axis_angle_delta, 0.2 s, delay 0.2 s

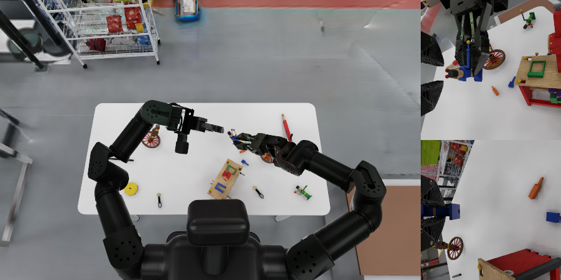R 506 -95 162, 38 69 -62, -86 51 6, 13. L 519 -24 239, 12 -70 -70, 38 69 -62, 22. Camera 29 1 1346, 37 1 -93, 1 -100 -1

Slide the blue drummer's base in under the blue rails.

right position: -3.8 -1.6 3.9; rotation: 0.84 -0.52 0.12 6.0; gripper: 0.0
left position: -1.1 2.8 1.0; rotation: 0.09 0.88 0.48 7.9; gripper: 2.2
